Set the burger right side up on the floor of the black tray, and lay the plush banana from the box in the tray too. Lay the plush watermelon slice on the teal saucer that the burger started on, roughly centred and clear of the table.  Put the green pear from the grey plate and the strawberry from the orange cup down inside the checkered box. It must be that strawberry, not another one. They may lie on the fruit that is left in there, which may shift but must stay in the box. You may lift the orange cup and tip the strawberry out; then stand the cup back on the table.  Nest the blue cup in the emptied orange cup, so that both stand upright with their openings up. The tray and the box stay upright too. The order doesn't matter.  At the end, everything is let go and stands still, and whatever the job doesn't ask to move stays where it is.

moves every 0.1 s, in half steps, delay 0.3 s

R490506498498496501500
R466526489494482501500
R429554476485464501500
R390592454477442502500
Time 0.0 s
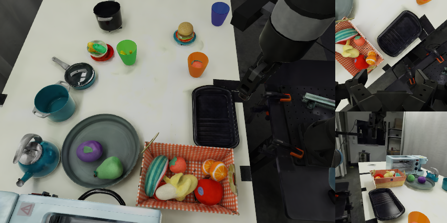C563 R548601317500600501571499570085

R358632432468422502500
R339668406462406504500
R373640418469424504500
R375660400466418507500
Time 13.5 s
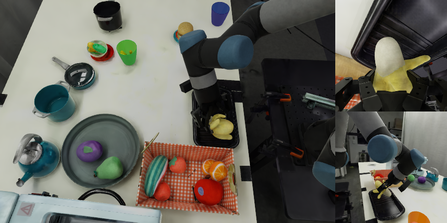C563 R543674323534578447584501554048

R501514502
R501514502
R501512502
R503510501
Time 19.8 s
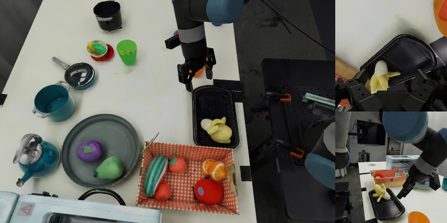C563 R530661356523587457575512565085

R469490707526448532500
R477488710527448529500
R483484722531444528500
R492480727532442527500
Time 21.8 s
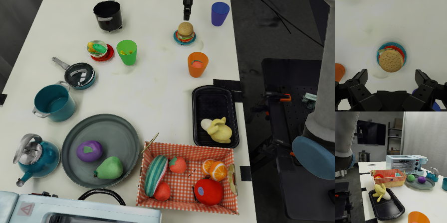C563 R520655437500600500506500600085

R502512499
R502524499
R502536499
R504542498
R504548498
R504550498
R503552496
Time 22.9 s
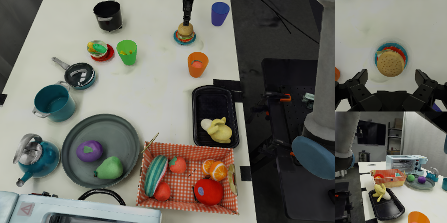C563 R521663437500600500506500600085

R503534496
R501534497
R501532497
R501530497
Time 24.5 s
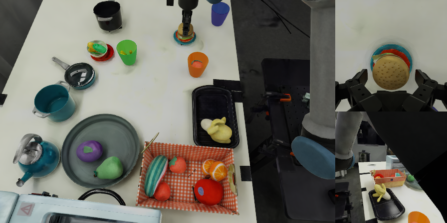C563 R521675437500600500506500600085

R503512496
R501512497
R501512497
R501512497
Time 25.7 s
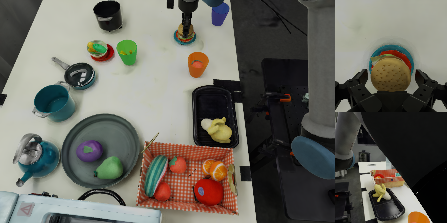C563 R521678438500600500506500600085

R501504497
hold
hold
hold
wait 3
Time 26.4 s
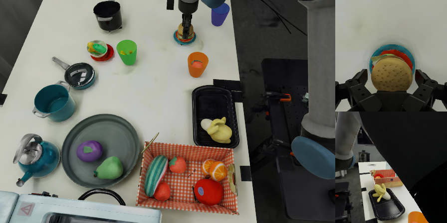C563 R521679437500600500506500600085

R498498501500500500460
R500498500500500500460
R500498500500500500460
hold
R500498500500500500460
R500498500500500500460
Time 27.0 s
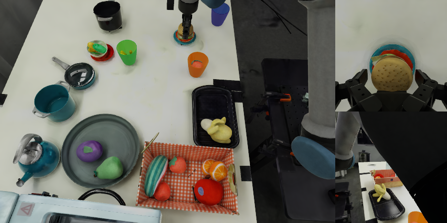C563 R521679437500600500506500600079

R500498500500500500460
R500498500500500500460
R500498500500500500460
hold
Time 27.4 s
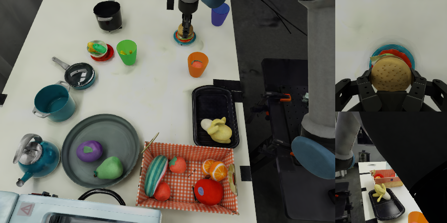C563 R521679437500600500506500600060

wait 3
R500474500
R500450500
R500410500
R498374501
R499370503
R499376503
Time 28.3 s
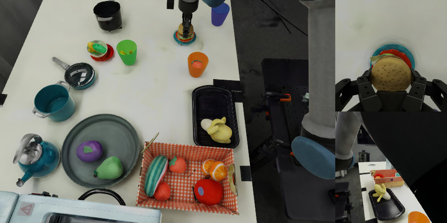C563 R521677437500600500506500600060

R499408503
R499436503
R499460503
R497474504
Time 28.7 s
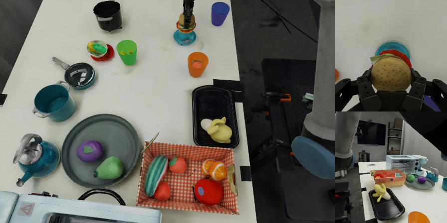C563 R521664437501600499506501600060

R497482504
R497486504
R499490503
R498492501
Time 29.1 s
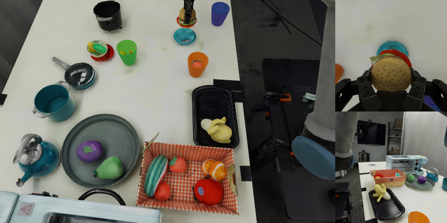C563 R521659437501600499506501600060

hold
hold
hold
hold
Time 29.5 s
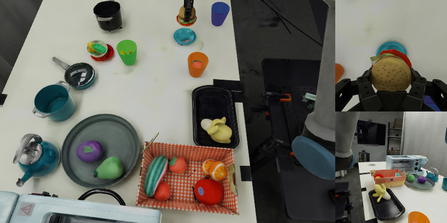C563 R521658437500600500506500600060

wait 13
R501500488
R502494457498492501490
R503486408500484500490
R509476350500474500490
R518470295500464500490
R535470245501456502490
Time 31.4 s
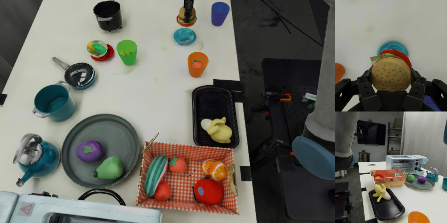C563 R521658435500600500506500600060

R533476292501464502490
R547484270501460502490
R564494255503458501490
R554498304503466501490
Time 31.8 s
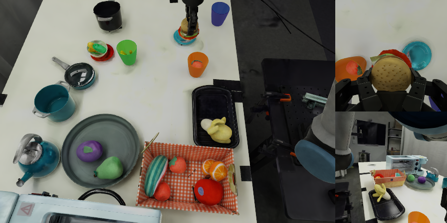C563 R522655417501600499495501600060

R569506291503462501490
R580516290502462499490
R589522290500462500490
R589526308500464500490
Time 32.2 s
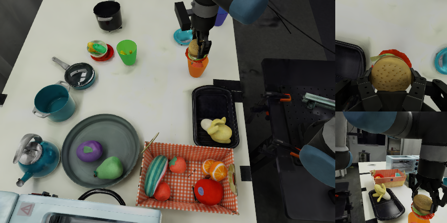C563 R529654386500600500476500597060

R573522351500472500490
R551516401501482502490
R530508442501488502490
R515504471501494502490
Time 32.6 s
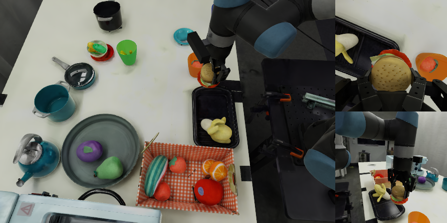C563 R539657361500600500462500592060

R507500486
R502498495
hold
hold
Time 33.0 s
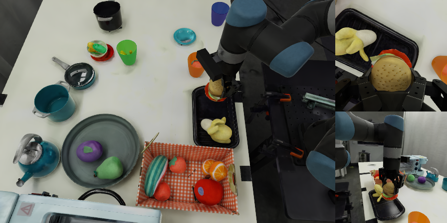C563 R544658352500600500456500590060

hold
hold
hold
hold
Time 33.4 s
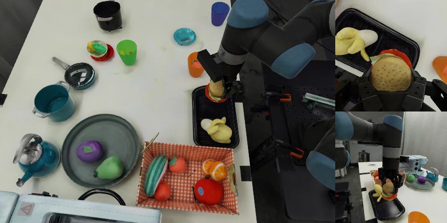C563 R544658352500600500456500590060

hold
R500512500
R500524500
R502536499
R501534497
R501538497
R503540496
R503542496
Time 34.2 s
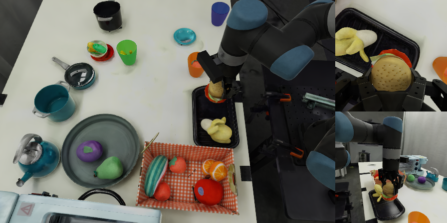C563 R544659352499600500456499590060

R503544496
R503542496
R501532497
R501530497
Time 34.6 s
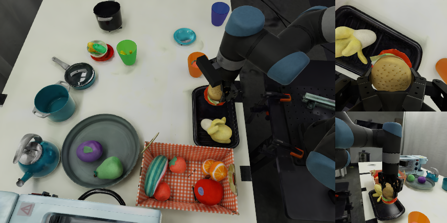C563 R544664352499600500456499590060

R502528499
R502528499
R502528499
R502526499
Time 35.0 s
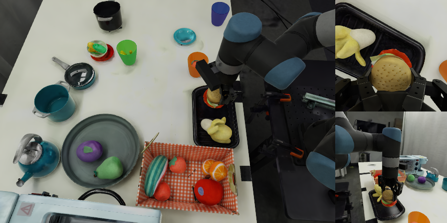C563 R544668351499600500456499590060

R502524499
R502522499
R502520499
R502516499
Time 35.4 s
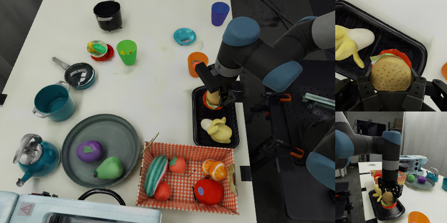C563 R544671351499600500456499590060

R502516499
R502514499
R502514499
R504514498
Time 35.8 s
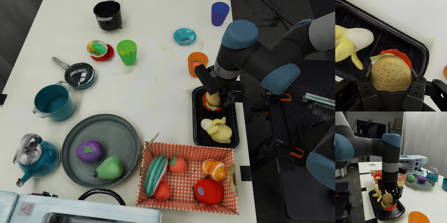C563 R544673351499600500456499590060

R504514498
R504512498
R502512499
R502512499
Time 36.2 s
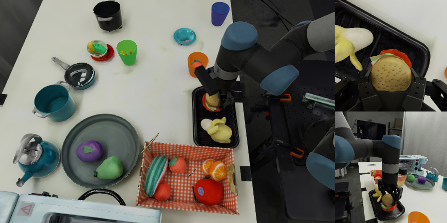C563 R544675351499600500456499590060

R502512499
R502512499
R502512499
R502512499
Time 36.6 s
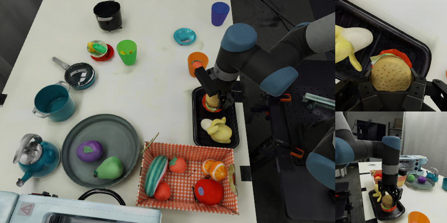C563 R544676351499600500456499590060

R502512499
R502512499
R502510499
R502506499
